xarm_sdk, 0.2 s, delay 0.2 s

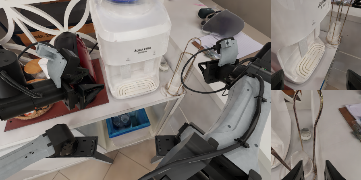R 248 -307 235, 87 17 -47, 22 -98 5, 28. L 135 86 294, 64 -67 -38, -73 -69 0, 77. Camera -89 -38 571, 55 -1 -83, -1 -100 0
right.set_servo_cartesian([248.4, -307.2, 235.0, 174.0, -61.9, 17.8])
right.set_gripper_position(238)
left.set_servo_cartesian([134.8, 86.0, 294.1, -179.4, -67.6, -47.0])
left.set_gripper_position(663)

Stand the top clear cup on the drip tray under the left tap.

right.set_servo_cartesian([220.6, -285.0, 188.1, 174.2, -59.5, -1.5])
right.set_gripper_position(245)
left.set_servo_cartesian([134.9, 85.9, 294.4, -179.4, -67.7, -47.0])
left.set_gripper_position(661)
